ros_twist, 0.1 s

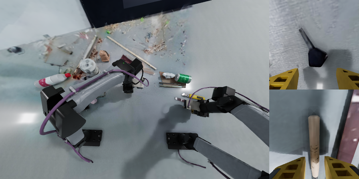R 189 -408 22, -2 1 -100, 98 -22 -2, 22. L 329 38 52, 0 0 -100, -100 -5 0, 49. Camera 160 -15 571, 28 3 -96, 3 -100 -2

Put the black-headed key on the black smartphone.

right_twist: {linear: {x: 0.000, y: 0.000, z: 0.000}, angular: {x: 0.00, y: 0.00, z: 0.00}}
right_gripper: {position: 0.021}
left_twist: {linear: {x: 0.002, y: -0.003, z: -0.043}, angular: {x: 0.00, y: 0.00, z: 0.00}}
left_gripper: {position: 0.050}
